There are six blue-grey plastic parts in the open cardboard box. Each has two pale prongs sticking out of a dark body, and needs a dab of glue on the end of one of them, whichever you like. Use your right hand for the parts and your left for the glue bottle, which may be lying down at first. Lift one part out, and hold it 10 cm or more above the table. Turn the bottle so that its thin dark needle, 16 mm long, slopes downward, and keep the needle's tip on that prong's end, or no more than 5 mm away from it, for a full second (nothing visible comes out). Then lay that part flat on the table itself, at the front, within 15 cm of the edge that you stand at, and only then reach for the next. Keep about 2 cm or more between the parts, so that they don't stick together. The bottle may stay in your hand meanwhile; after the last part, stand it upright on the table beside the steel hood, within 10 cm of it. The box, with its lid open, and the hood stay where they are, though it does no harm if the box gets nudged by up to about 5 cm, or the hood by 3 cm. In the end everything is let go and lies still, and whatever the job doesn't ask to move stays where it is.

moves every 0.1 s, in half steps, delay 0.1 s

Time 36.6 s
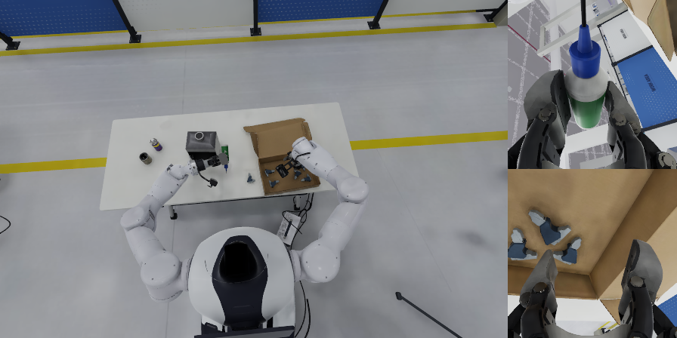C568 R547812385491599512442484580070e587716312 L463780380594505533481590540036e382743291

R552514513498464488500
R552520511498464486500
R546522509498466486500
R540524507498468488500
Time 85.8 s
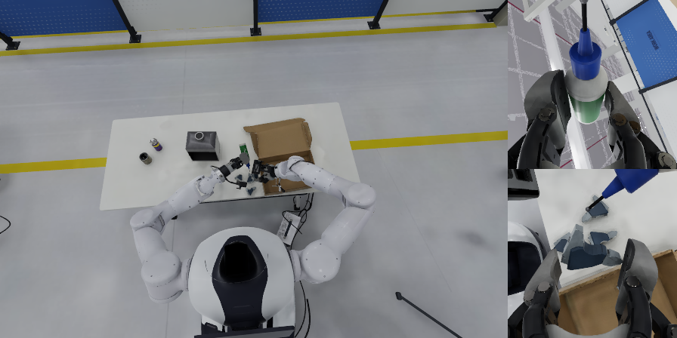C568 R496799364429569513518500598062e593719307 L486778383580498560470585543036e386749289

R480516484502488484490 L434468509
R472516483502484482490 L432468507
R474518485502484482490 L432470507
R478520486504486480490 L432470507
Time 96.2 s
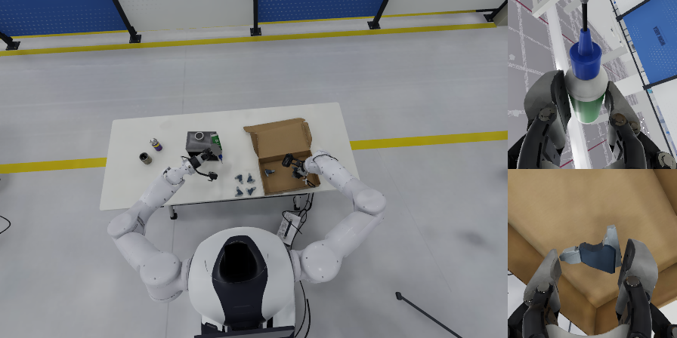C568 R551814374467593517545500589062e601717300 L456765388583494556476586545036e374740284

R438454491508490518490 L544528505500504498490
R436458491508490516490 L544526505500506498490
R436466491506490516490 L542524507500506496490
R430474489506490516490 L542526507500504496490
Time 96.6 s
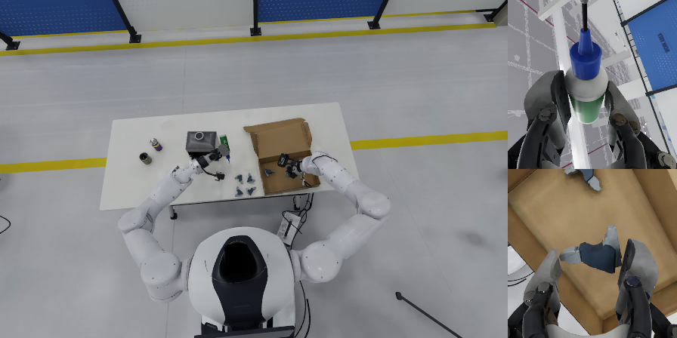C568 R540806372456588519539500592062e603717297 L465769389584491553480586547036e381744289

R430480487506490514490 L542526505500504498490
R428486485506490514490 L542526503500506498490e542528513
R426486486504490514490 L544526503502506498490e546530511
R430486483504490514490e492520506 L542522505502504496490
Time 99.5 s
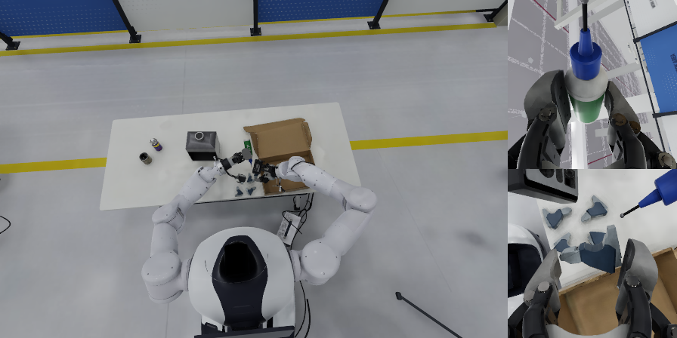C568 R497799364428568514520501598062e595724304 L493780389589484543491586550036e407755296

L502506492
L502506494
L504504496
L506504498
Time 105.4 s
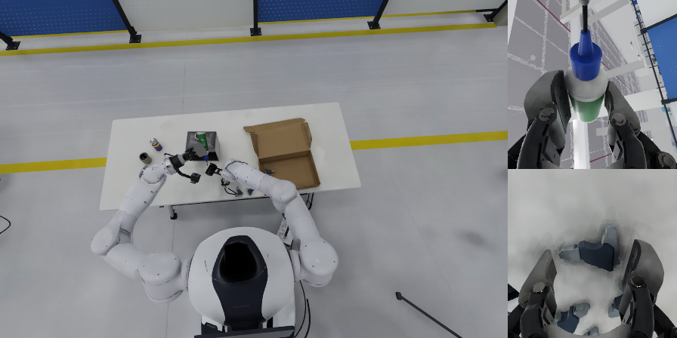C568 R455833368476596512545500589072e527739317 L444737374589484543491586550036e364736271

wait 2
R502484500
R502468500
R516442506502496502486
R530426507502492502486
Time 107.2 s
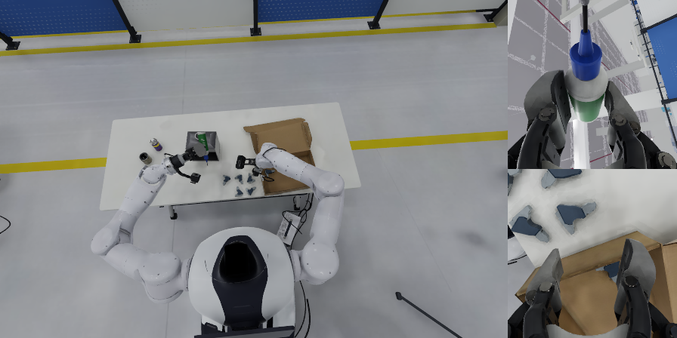C568 R498811375474596508519497598058e569725320 L444737374589484543491586550036e364736271

R568506515500488500500e536508483
R564508513500490500500e532512483
R538506507
R518514506500494502500
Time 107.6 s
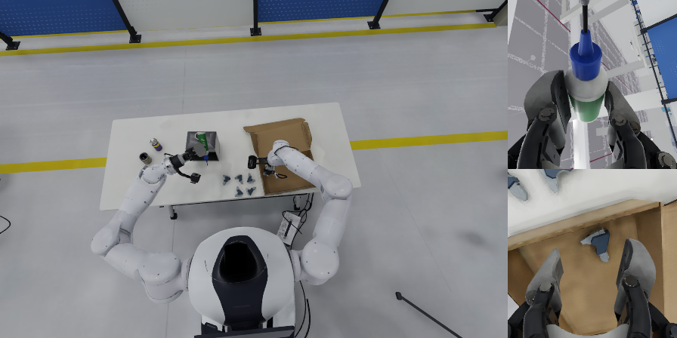C568 R511813377475597505510497599058e576726317 L444737374589484543491586550036e364736271

R510524504498492502500
R512528502496494502500
R508524502496494500500
R508520502
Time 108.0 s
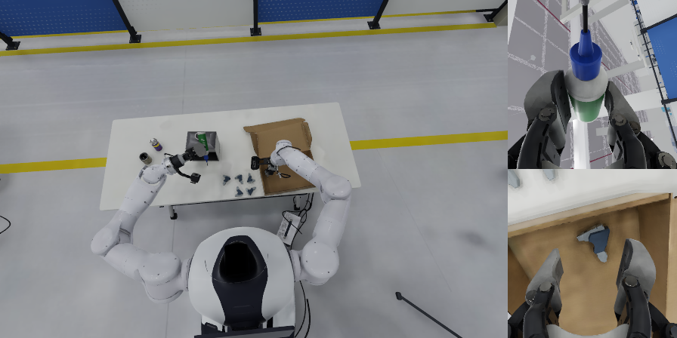C568 R514817378473596503505499600058e575727317 L444737374589484543491586550036e364736271

R504516502500496500500
R506514500
R504512500498498502500
R504514500498496502500
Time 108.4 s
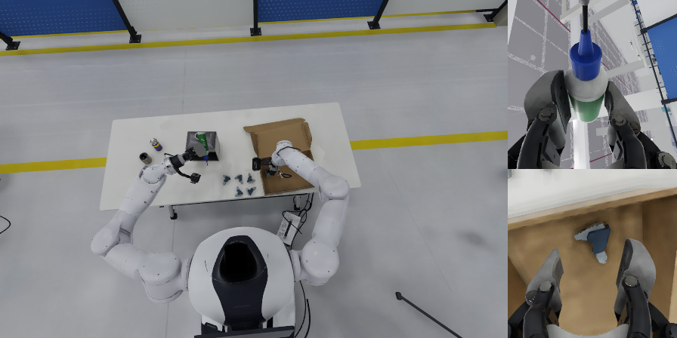C568 R515821378474596501502499600058e574729317 L444737374589484543491586550036e364736271

R504512502
R500506500e492492506
Re494490506
R500498504
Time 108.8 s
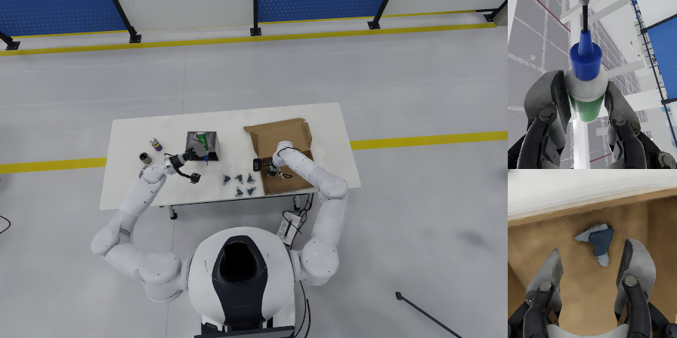C568 R516823378473596500501500600058e573729317 L444737374589484543491586550036e364736271

R498498504
R498496502
R498498502
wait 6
R498526502
R498552504498498500500
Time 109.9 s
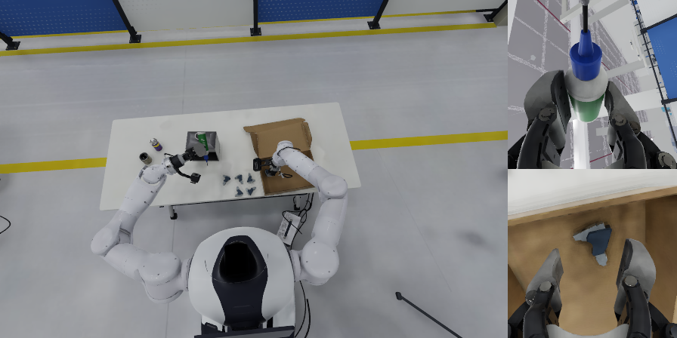C568 R515823379473596501501499600058e572729318 L444737374589484543491586550036e364736271

R502554496
R506540496
R504524498
R502518494
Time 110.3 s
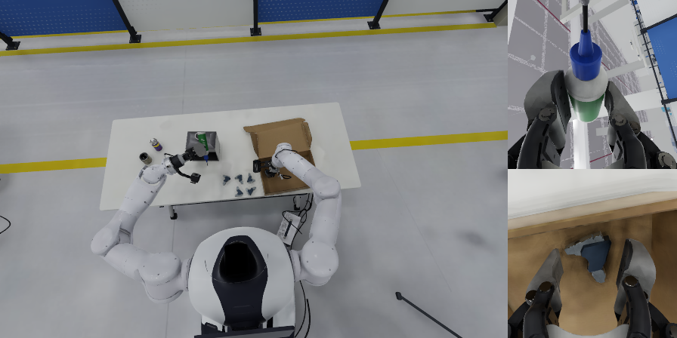C568 R515831380473596500500500600058e568733318 L444737374589484543491586550036e364736271

R504510496500500498476
R502506496500500498476
R502504496500500500485
R502502496498498500489
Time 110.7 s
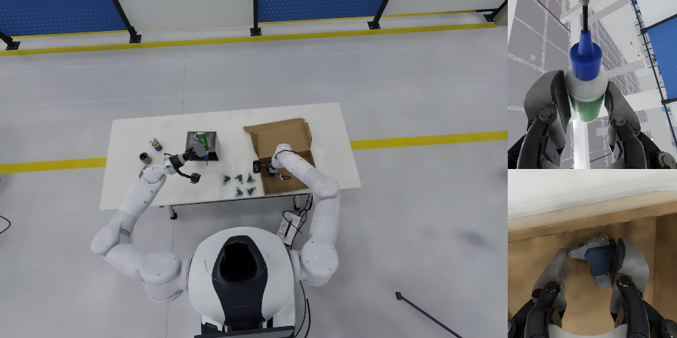C568 R515832380473596500501500600046e567733318 L444737374589484543491586550036e364736271

R502502496498498500489e496492504
R500504498500500500489
R502490498
R504478498
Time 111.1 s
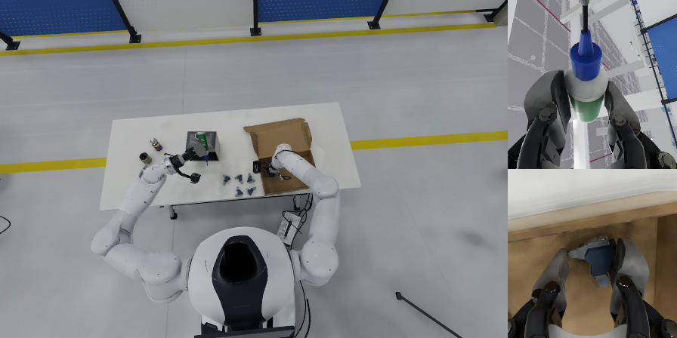C568 R515832379473596500500500600046e568732318 L444737374589484543491586550036e364736271

R510470492500508500490
R516470486500514500490
R526480475500522502490
R531490471500530502490
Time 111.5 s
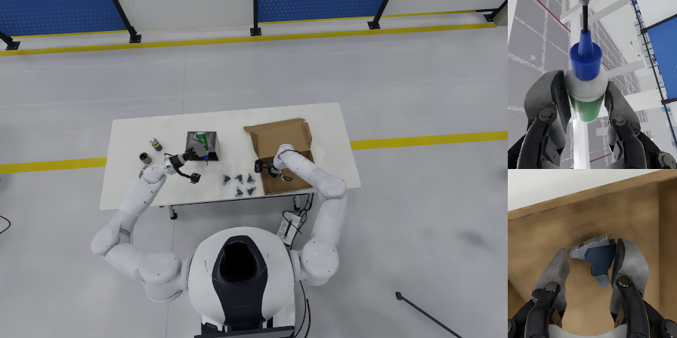C568 R519828377474597502509500600046e574729317 L444737374589484543491586550036e364736271

R537496463498532500490
R531498463498530502490
R516500476500516502490
R514502478500514502490
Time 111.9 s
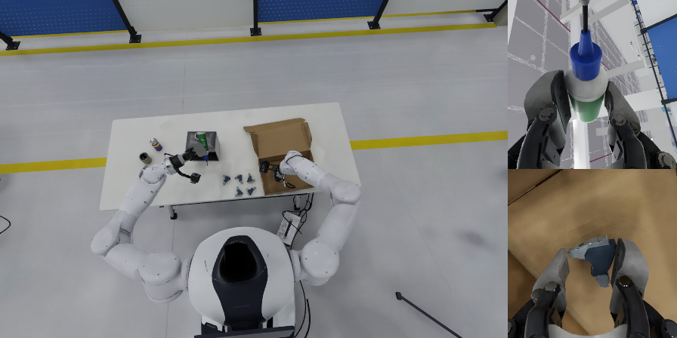C568 R527827372475597508530500595046e585728311 L444737374589484543491586550036e364736271

R516502480500520502490
R522504478498520502490
R508508486498510502490
R500514494
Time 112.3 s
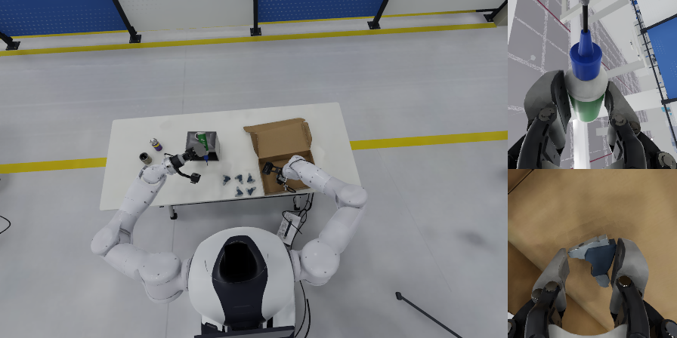C568 R530828368476596511542500591046e590728308 L444737374589484543491586550036e364736271

R498516496
R502516498
R504516498
R502516498
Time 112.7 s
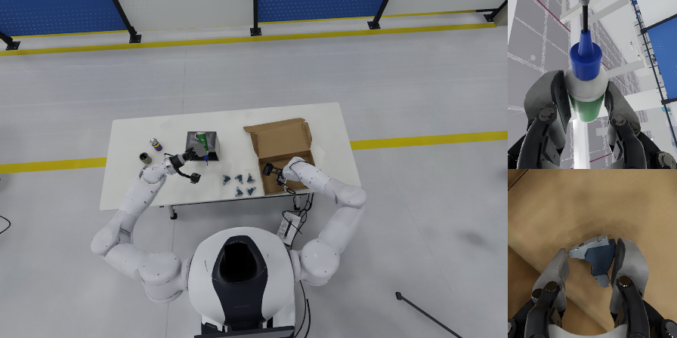C568 R530830367476596511543500590046e590729308 L444737374589484543491586550036e364736271

R500514498
R500510498500498500514
R500504498500498500512
R500502498498500500509
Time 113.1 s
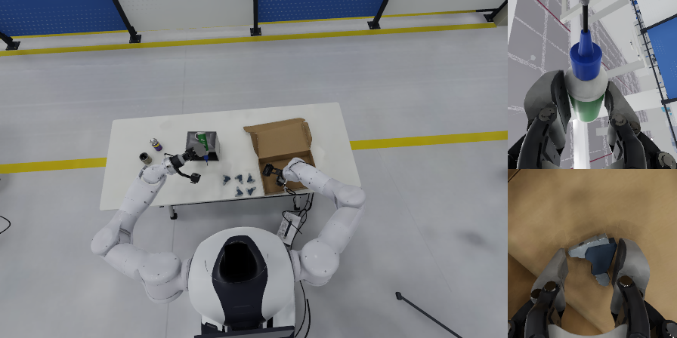C568 R530832367476596511542500591052e589730308 L444737374589484543491586550036e364736271

hold
hold
hold
hold
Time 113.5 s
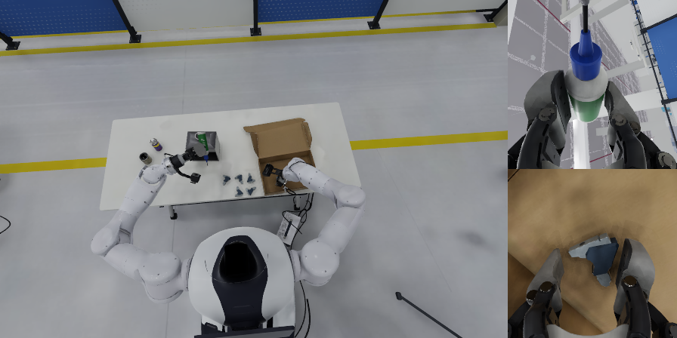C568 R531832367476596511542501591057e589729308 L444737374589484543491586550036e364736271

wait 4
R500484500
R500468500
R500464502506488500516
R500470504510478500516
R502482502510470500510
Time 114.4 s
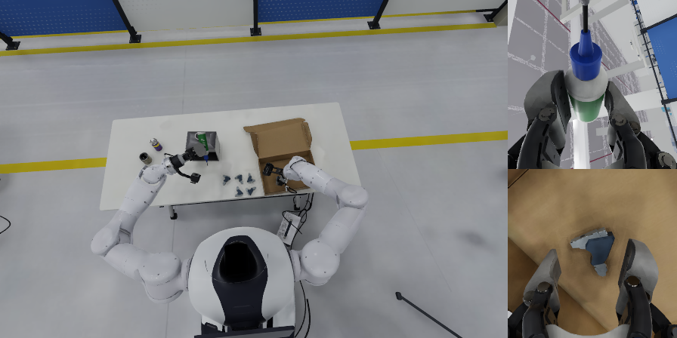C568 R531827367476596511537498593067e591727307 L444737374589484543491586550036e364736271

R504492502512464500500
R506496502512464500500
R506496500512466500500
R504496500512464500500
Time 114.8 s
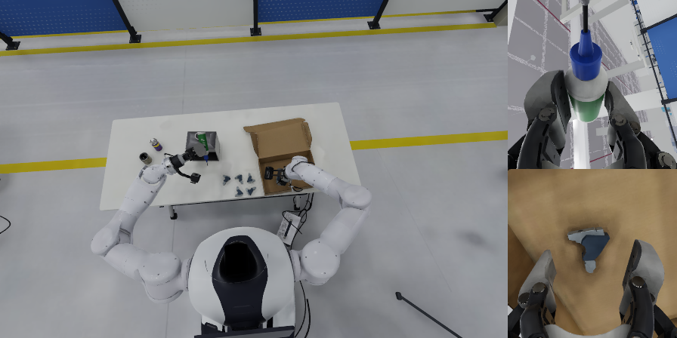C568 R531825368472595513512490599073e593725306 L444737374589484543491586550036e364736271

R504496500512464498500
R506496502512466498500
R508496502512464500500e508502492
R508498500504464498500e498500502
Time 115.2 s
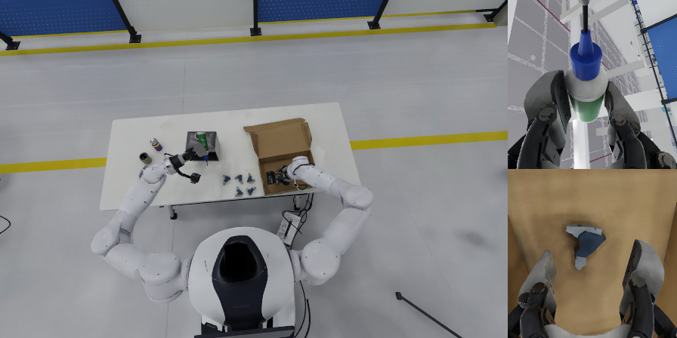C568 R532824369469594514485481597073e593724306 L444737374589484543491586550036e364736271

R506498500498466496500
R504496506494464494500
R506498506492466492500
R508498508494466492500
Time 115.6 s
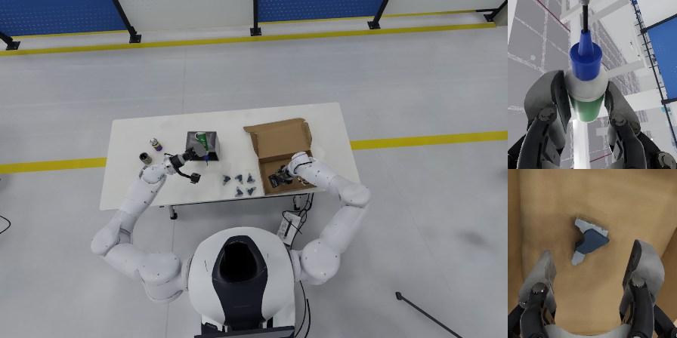C568 R532824368469595503459484590073e590723309 L444737374589484543491586550036e364736271

R508498504494464492500e455470537
R510498504492466492500e447464539
R514498508494464490500
R516500510494464490500
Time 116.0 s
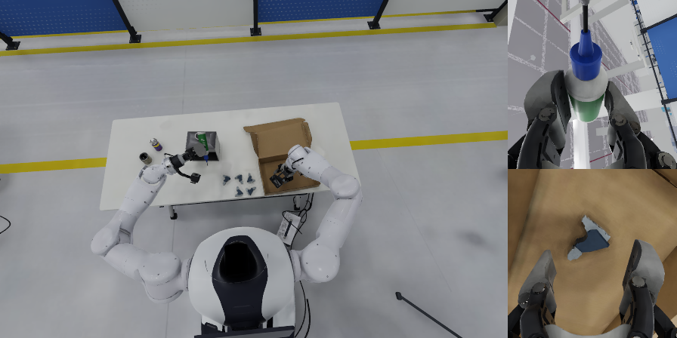C568 R532823368473596491438490578073e582719315 L444737374589484543491586550036e364736271

R512498508492464492500
R512498508492464492500
R512498508494464492500
R508500506498480494500
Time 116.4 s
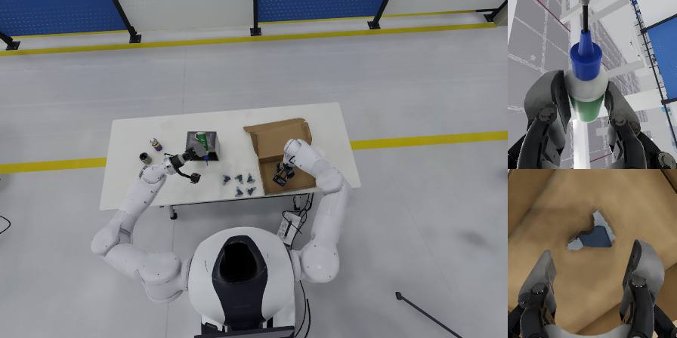C568 R534823369483596478417498556073e570717321 L444737374589484543491586550036e364736271

R506500504e484492504
R504502502e494492502
R504502500
hold
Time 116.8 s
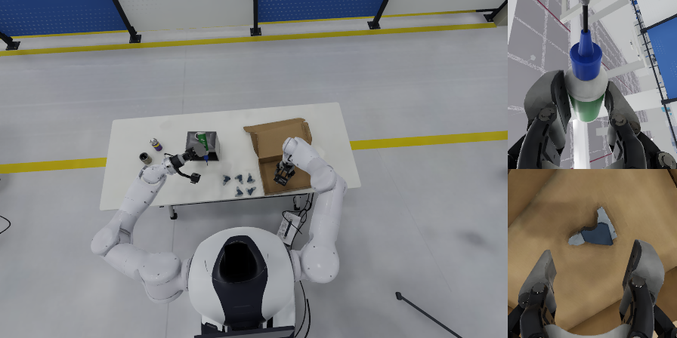C568 R534823369486596477414500552073e566716322 L444737374589484543491586550036e364736271

hold
hold
hold
R500526502
R500550506500504500500
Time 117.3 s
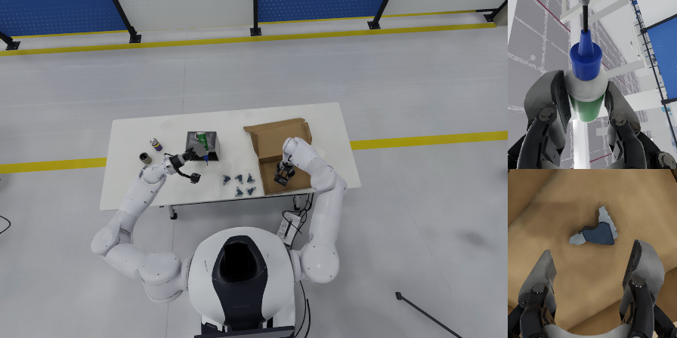C568 R535823370486596477414500551073e565717322 L444737374589484543491586550036e364736271

R500550502
R500536500
R500520500
R500514500
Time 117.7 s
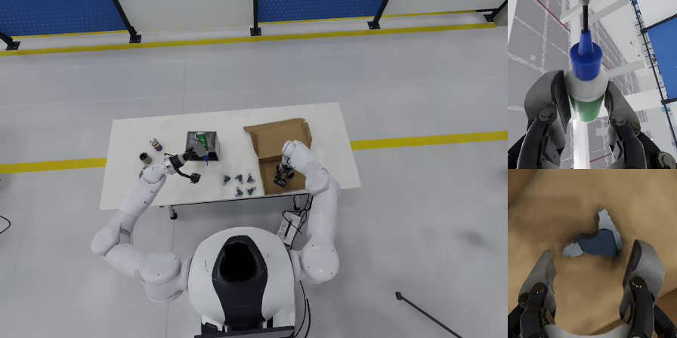C568 R535832370487596477415501553073e562723322 L444737374589484543491586550036e364736271

R498506502500500500476
R498502500500500500476
R500500500500500500485
R500500500500500500489
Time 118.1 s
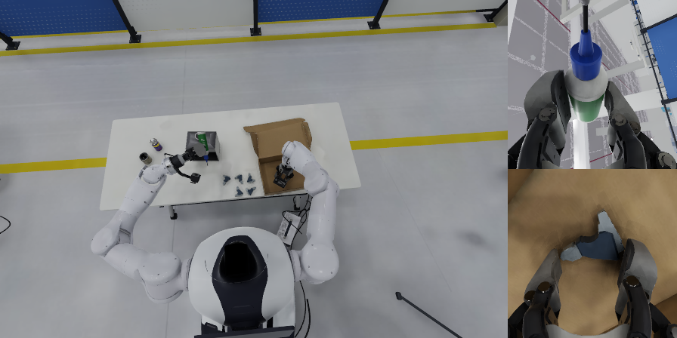C568 R535833370486596477415500553061e561724322 L444737374589484543491586550036e364736271

R500500500500500500489
R500500500500500500489
R500482500
R500464500
R494446502498512508490 L512516504500498502490
R486440500496522514490 L524530510
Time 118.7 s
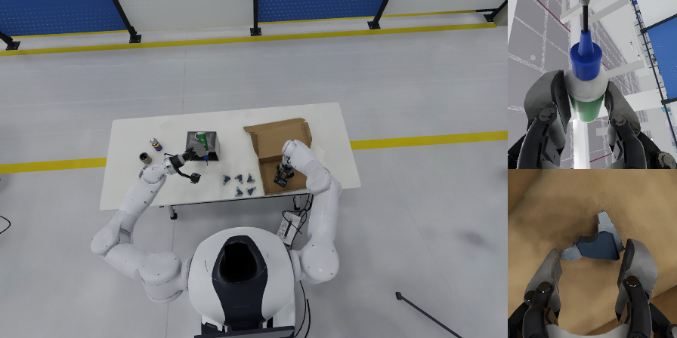C568 R535828370485596477416500554061e564721322 L444737374588484544491586550036e364736271

R486440500496526516490 L538548513498496502490
R480444498496528518490 L542556517498494504490
R488464500496520512490 L532540509
R486466498496520512490e518474494 L532538509498496502490
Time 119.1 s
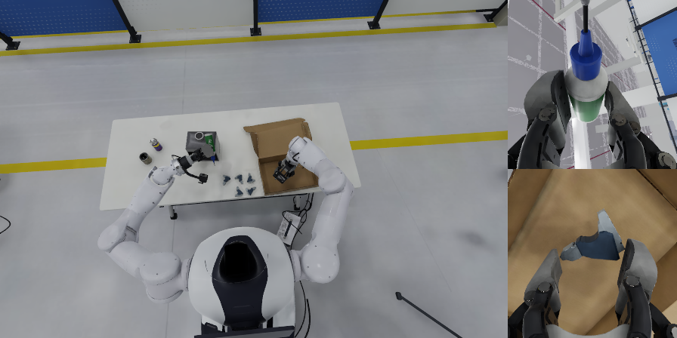C568 R532818370471593478428493569061e573715320 L451746377587487547487586549036e367740274

R480458496496526516490e528468489 L536548517498492504490
R496470498498516508490 L534542507
R486472494494518510490 L530538509498496502490
R470464495492526514490 L536548517500494504490
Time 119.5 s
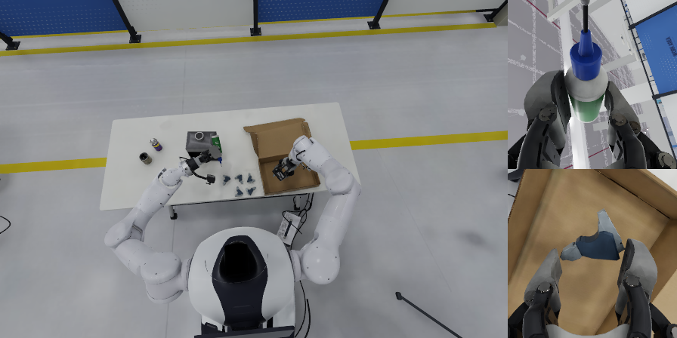C568 R529811369459589481440489579061e578711318 L457754380586489550483586548036e371744277

R480470498496518510490 L534540507
R466474493492516510490e498478500 L532540509498496502490
R450470491484524512490e492476504 L536548517498494504490
R470482493490516506490 L534540507
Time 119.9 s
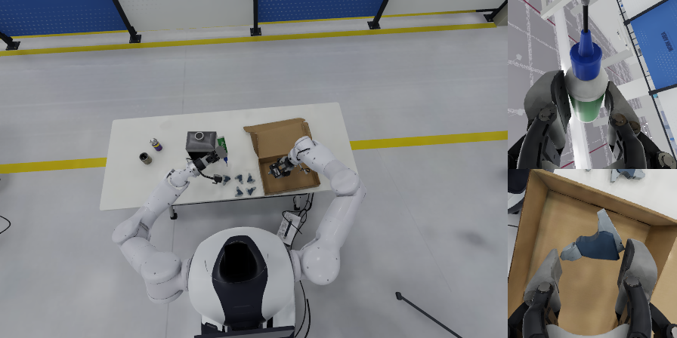C568 R522805369448584484455490589061e581709316 L464762383584491554479586547036e376748279

R464488489490516506490 L532536507498496504490
R442484487486524510490 L538542513500492504490
R448484487488516510490e484484506 L540538505
R458490489492514510490e488482504 L540534501498496504490
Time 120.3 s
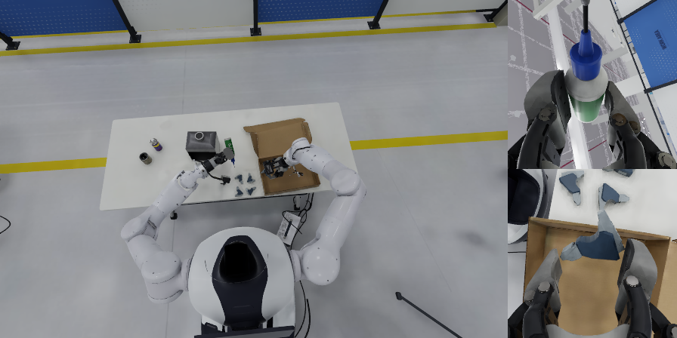C568 R514802367441579485469495595061e581707316 L470769385582493556476586546036e381751282

R464494493494518510490 L540530503498494504490
R466496489494518510490 L548526497498498502490
R480498492496510506490 L528516497
R482498494496508506490 L520510498500498502490
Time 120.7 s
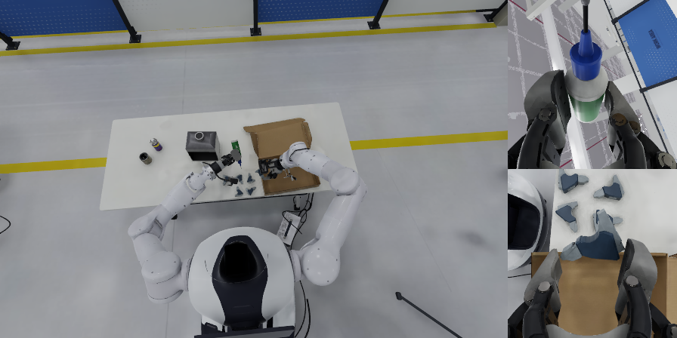C568 R505800365433573489482498598061e580706317 L478776385581496559472586544036e386755284

R478496496498510506490 L522510498
R478498492496508506490e494490502 L530508491
R482496492496506506490e492490504 L524506494500498500490e502490514
R488498496498506502490 L518506496e498486514
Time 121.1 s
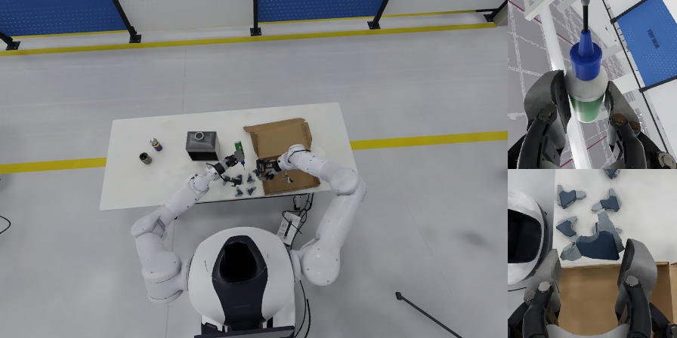C568 R500799365429570492488499599061e580705317 L482777385580497560471585543036e388755285

R488500496498506502490 L520504494
R488498496498506504490 L516504496500500502490
R488498496498506504490 L518502498
R490500496 L516500498
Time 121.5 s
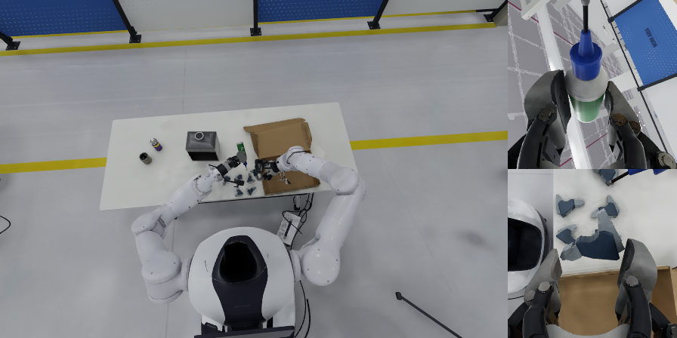C568 R498799364427568495493500600061e579705317 L485779385579498561469585542036e388754286

R494500496 L510498498e500490510
Le496490508
hold
hold
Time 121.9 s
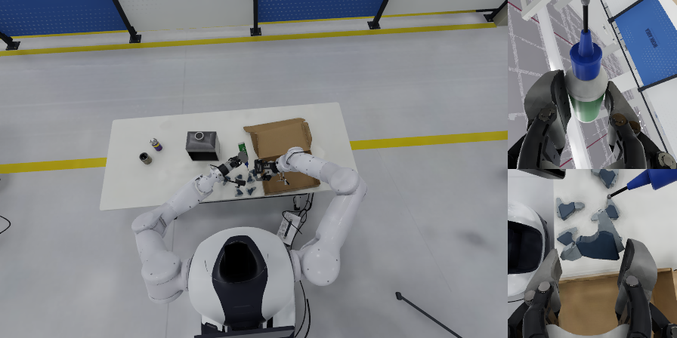C568 R497799364427568495494500600061e580705317 L486779384579498561469585543036e388753287

hold
L504502494
L506506490
L508508488
L504508492
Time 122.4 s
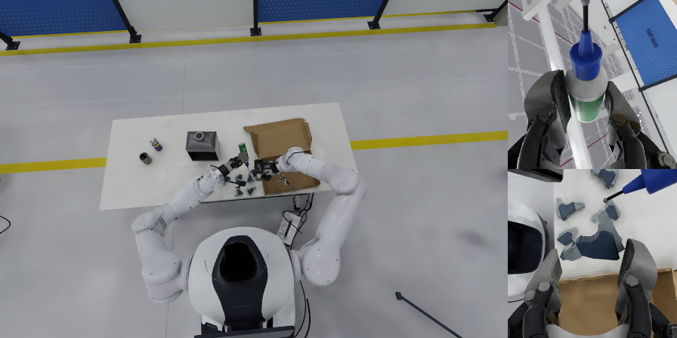C568 R497799364426568495494500600061e580705317 L487779383579498561469585543036e388753287

L504504494e496488508
L504504498e498486512
L506502502
L504502502
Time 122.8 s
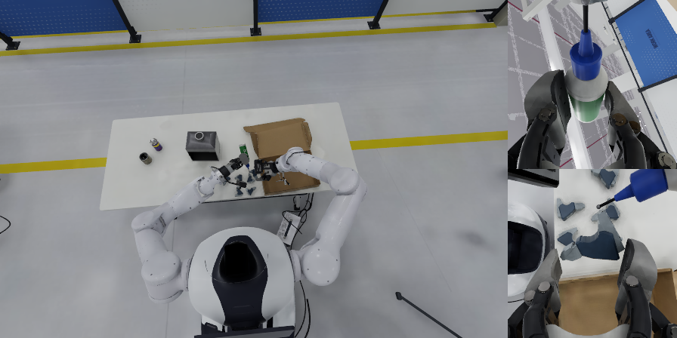C568 R497799364426568495494501600061e580705317 L487780383579498561469585543036e388752288

hold
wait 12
R528504503500506496490 L480490500
R554506509500512492490 L460480499
R576510514500516490490 L464484503
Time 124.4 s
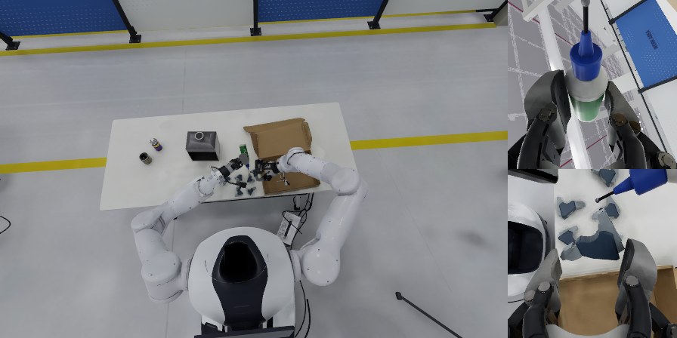C568 R500799364427568496496501600061e581704316 L486779382580498561470585543036e387752288

R576508512500516490490 L486492502
R578510512502516488490
R548506507502510492490 L496500502
R548506507500510494490e528502479 L494500502
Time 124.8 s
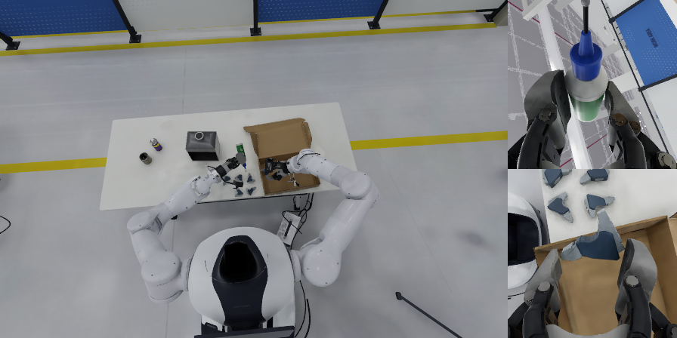C568 R514800366432573504506501600061e588702311 L484778382579498561470585543036e385750287

R564508511500514492490 L494500502e494488506
R578510514500516490490 L496500502e496488506
R546504507500510492490
R548504507500510492490
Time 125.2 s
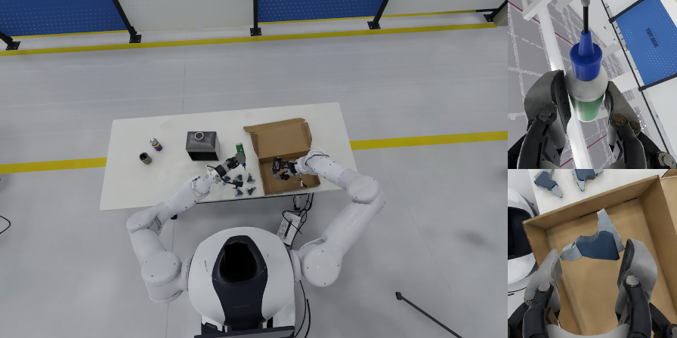C568 R525802368436576509515501599061e593702307 L483778383579498561470585543036e384749288

R564506509500514490490
R582512512500518488490
R550506509502510494490e522506480
R550506509500510494490e522510480
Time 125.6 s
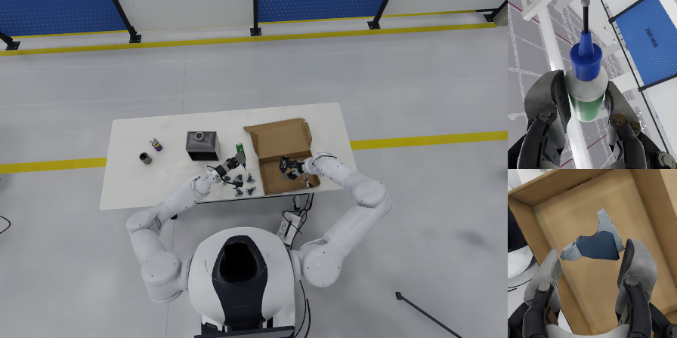C568 R536803369441580514523500597061e597701303 L483778382579498561469585543036e384749288

R564506511500514490490
R578508512500516488490
R548504509500510494490
R552506509498510494490 Le496490506
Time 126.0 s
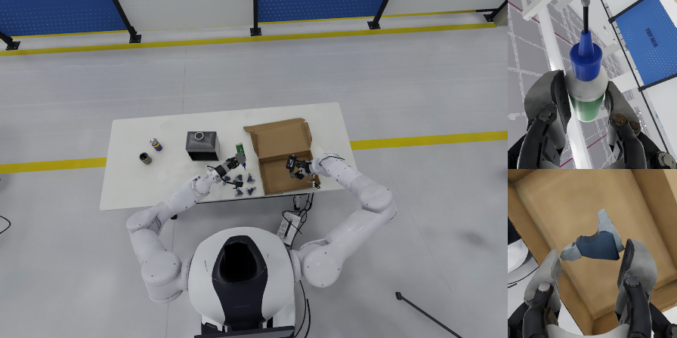C568 R547804371447583519531499595061e601702299 L483778382579498561469585543036e384749288

R568508509496514492490 Le496490506
R584510512496516490490
R552506509498510492490
R552504509498510492490
